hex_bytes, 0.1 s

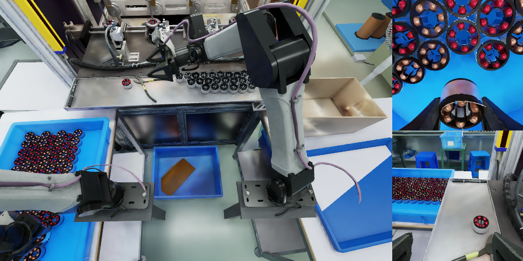R -146 418 468, -96 24 -16, -16 2 99, 68. L -452 611 -26, 0 100 0, 44 0 90, 34. Camera 688, 1 88 48, 100 -1 0

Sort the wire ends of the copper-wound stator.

8008008008008008003BF7FB80882B800800800BE2
